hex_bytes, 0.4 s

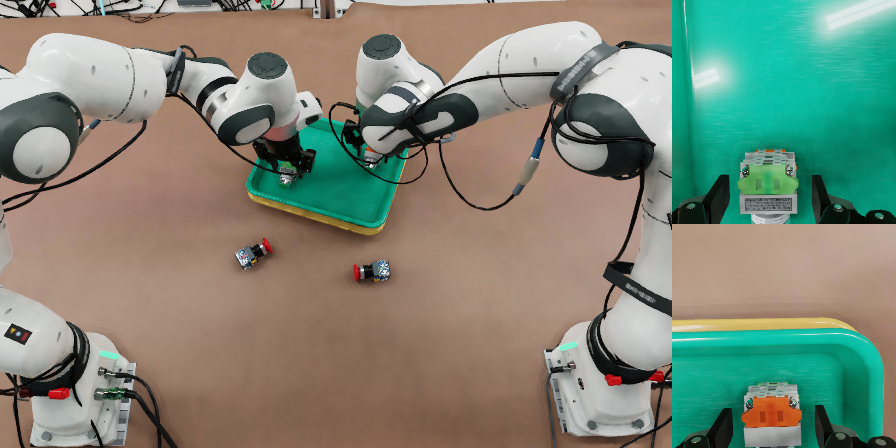R 63 1113 711, 0 100 0, 95 0 -31, 62. L -134 1112 671, 1 100 -1, 95 -1 -32, 61. Camera 1168, -2 90 43, 100 2 0

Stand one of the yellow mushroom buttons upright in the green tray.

9599225DF8967338FC4D286C6D95FA73585F9764C4
